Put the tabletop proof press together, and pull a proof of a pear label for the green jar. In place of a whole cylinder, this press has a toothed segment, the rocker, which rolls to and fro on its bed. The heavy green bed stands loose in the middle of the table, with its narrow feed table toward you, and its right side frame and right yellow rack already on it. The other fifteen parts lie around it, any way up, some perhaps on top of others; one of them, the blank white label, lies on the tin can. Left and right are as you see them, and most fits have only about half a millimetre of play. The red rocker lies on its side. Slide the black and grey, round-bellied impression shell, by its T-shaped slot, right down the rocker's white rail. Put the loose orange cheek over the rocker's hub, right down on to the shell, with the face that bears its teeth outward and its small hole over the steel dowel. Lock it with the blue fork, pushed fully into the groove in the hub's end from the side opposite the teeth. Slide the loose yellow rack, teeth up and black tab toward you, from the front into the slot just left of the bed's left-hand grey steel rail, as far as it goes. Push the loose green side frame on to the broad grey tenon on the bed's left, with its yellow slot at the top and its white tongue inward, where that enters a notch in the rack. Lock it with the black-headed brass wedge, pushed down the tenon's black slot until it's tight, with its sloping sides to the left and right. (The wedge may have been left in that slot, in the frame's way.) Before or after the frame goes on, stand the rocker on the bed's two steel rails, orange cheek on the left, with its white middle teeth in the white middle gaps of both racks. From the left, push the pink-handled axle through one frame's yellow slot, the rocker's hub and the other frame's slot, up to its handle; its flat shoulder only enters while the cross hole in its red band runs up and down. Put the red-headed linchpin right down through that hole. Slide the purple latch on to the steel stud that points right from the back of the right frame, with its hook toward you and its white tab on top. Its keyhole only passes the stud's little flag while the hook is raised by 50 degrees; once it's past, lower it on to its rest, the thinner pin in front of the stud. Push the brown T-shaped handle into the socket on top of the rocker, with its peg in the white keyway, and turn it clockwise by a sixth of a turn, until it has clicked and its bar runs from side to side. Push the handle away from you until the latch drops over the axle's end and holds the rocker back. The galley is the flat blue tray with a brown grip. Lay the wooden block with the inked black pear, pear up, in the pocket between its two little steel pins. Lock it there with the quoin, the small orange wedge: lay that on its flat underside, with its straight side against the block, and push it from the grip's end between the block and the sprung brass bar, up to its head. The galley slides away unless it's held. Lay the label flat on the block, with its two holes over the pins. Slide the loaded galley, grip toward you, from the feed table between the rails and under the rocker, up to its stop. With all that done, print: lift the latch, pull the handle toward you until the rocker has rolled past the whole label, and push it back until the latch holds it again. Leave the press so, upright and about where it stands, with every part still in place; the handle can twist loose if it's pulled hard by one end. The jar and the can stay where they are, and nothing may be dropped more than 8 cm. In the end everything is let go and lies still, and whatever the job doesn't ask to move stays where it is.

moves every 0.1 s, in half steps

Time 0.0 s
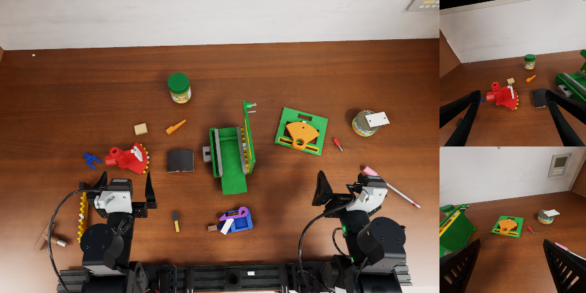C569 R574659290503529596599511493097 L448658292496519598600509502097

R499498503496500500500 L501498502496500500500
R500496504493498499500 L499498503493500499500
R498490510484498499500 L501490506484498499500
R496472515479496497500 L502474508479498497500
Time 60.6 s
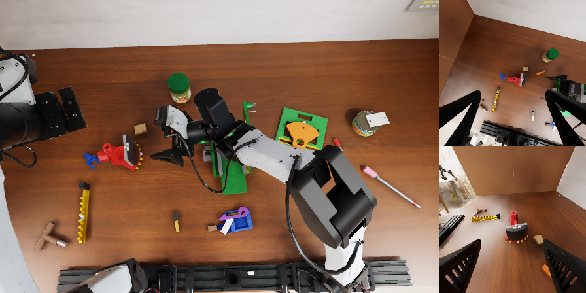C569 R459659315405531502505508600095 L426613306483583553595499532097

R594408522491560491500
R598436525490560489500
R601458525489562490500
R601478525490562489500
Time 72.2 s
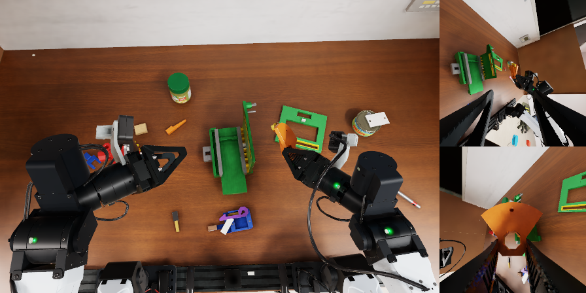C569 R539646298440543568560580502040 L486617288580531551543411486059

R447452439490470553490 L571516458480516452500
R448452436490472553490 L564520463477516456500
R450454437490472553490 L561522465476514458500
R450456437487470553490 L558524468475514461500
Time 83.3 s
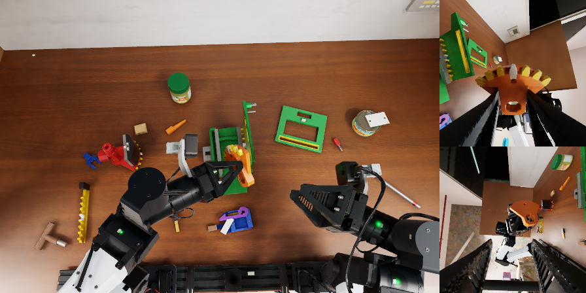C569 R534624271410499543501600504061 L511630287585518549530407482040

L445482528539484539490
L445484528538486542490
L444484527538488542490
L444486527535492545490
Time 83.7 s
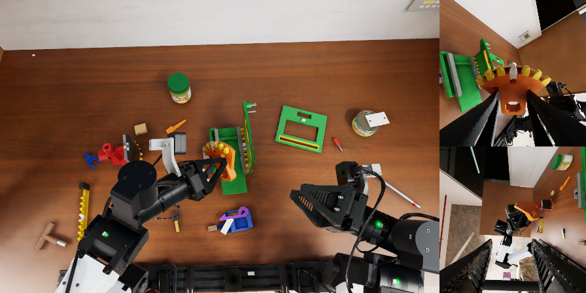C569 R534624271410499543501600504061 L502634291576532557553419475040

L444488527533494546490
L445488528531496547490
L445490528529498548490
L445496528526500550490
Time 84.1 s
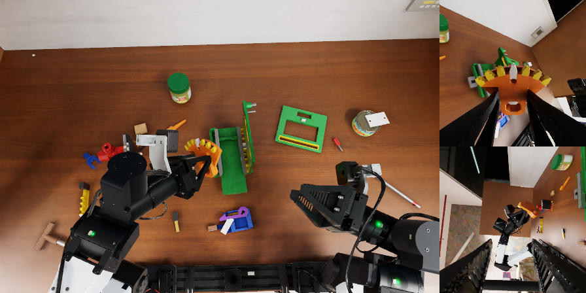C569 R534624271410499543501600504061 L494637293565544562572437470040

L443500529522502551490
L443502529519506553490
L443500529518508551490
L443500529516510552490
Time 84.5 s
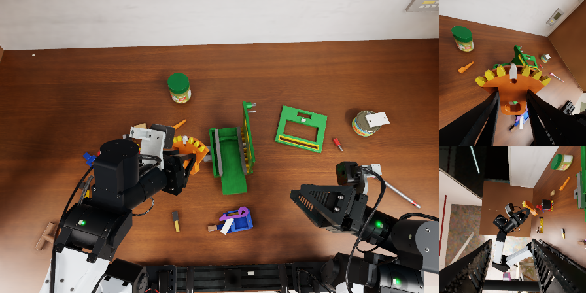C569 R534624271410499543501600504061 L485642296552558562585459466040

L443502529513512551490
L441504530511516552490
L441504530509518551490
L440504528506520550490
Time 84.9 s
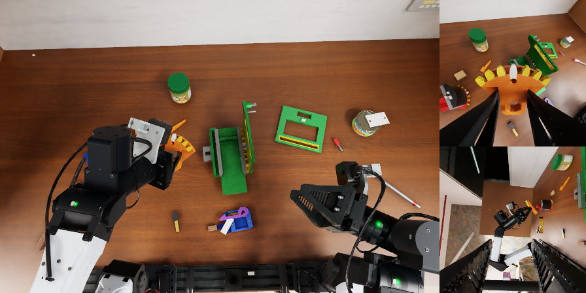C569 R534624271410499543501600504061 L475647299540571558590482460040

L442504527503522549490
L440506528501524548490
L440508528498526547490
L439510529495528546490
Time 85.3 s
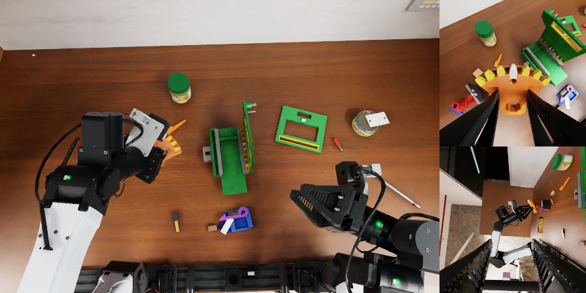C569 R534624271410499543501600504061 L466651302528582550587501450040

L438510527495530545490
L438510527491534542490
L439512525490534540490
L439512526487536537490
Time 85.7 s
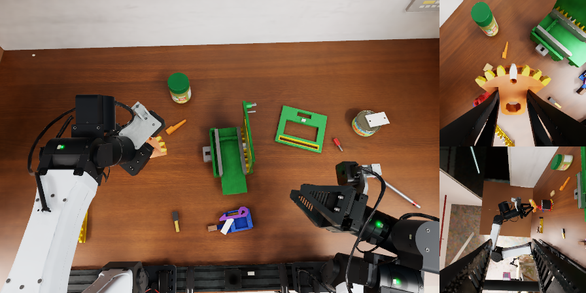C569 R534624271410499543501600504061 L456655305517590539576513437040

L439512525484538536490
L438512527484538532490
L437514525482540528490
L438516523481540525490
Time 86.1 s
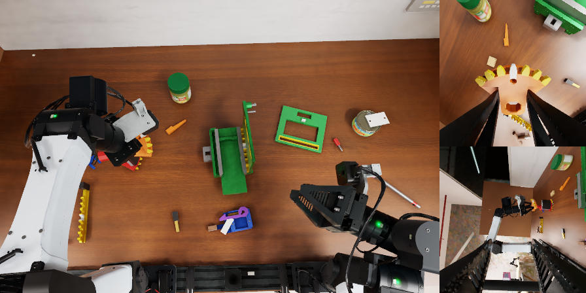C569 R534624271410499543501600504061 L446659307509597525561514422040

L439516525478542524490
L440516524476544520490
L440516524477542517490
L457510516485532511490
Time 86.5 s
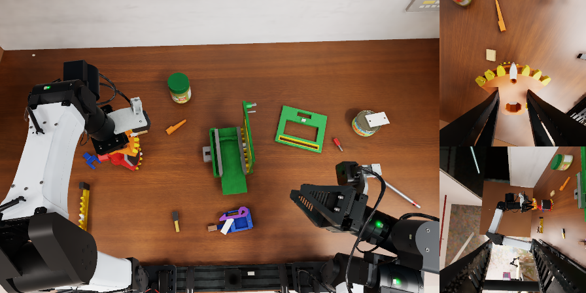C569 R534624271410499543501600504061 L437662311503599510543508410040

L464514513488526508490
L469514510487524506490
L468518511487520506490
L477512507491514504490
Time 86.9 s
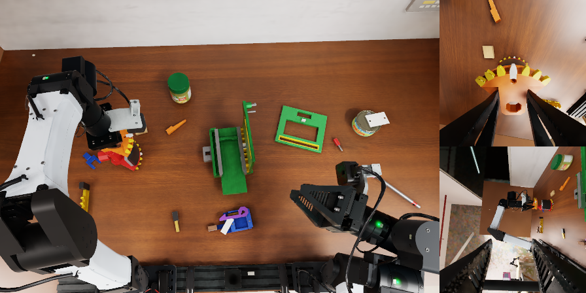C569 R534624271410499543501600504061 L432665312501600503531503405040

L482510504495510503490
L486510502496506500490
L486514502494504501490
L486518504494504501490
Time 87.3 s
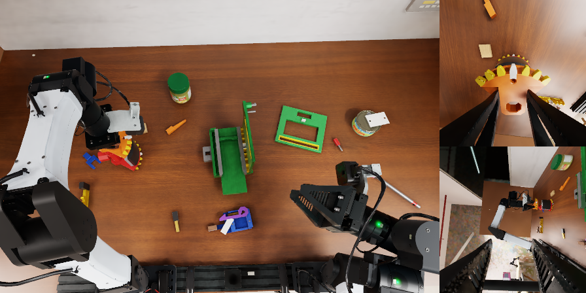C569 R534624271410499543501600504061 L431667312500600500527500404040

L489512505
L488510503
L490512502
L492512502
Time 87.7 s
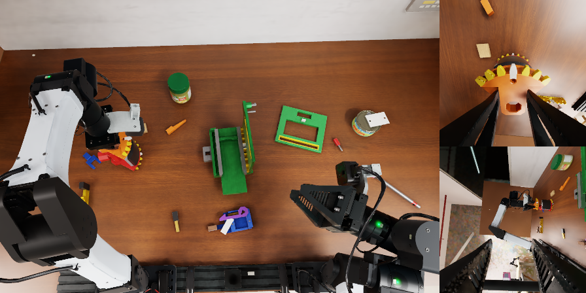C569 R534624271410499543501600504061 L430667312500600500525500403040

L494512501
L495512498
L494512496
L494512496
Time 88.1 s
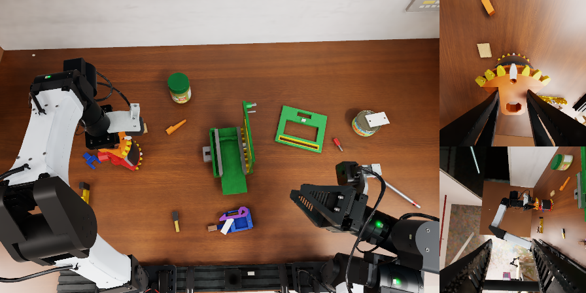C569 R534624271410499543501600504061 L430668312499600500525500403040

L496510497
L498506496
L499504498
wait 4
L501502497
L501504497
L501506497
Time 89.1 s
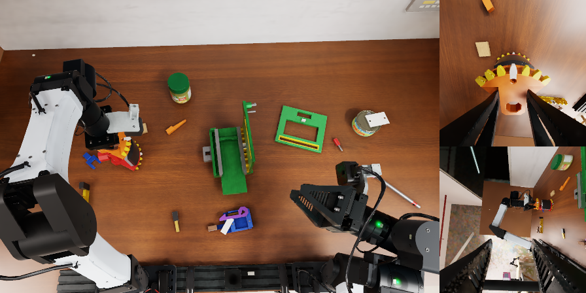C569 R534624271410499543501600504061 L429669312500600499526499403040

L500508496
L500508496
L500510496
L501510497
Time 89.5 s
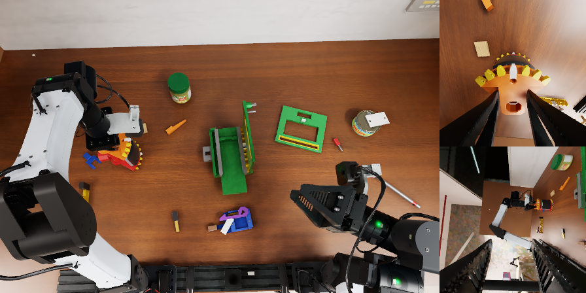C569 R534624271410499543501600504061 L429670312500600499526499403040

L501510497
L501510497
L501510497
L501508497
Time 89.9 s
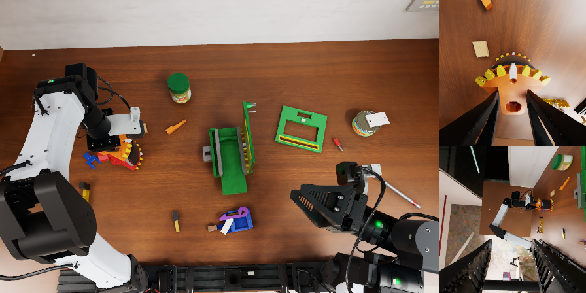C569 R534624271410499543501600504061 L429672312500600499526499403040

L501504497
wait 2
L502506499499504498490
L502510499499506498490
L502514499499506498490
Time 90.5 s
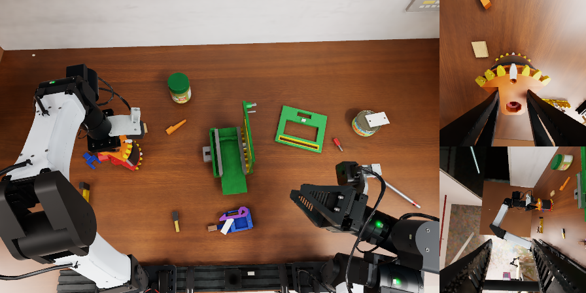C569 R534624271410499543501600504061 L429673312500600499525499403040

L502518499
L502514499
L502510499
L502508499
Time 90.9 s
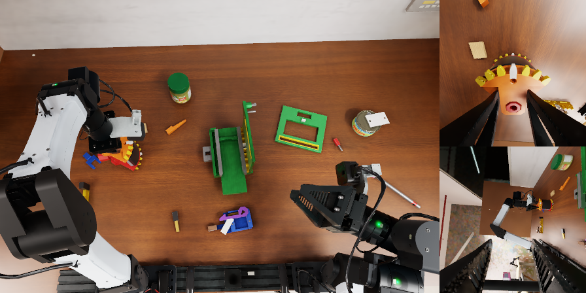C569 R534624271410499543501600504061 L429675312500600499524499403040

L502508499
L502506499
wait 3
L502504499
L502508499
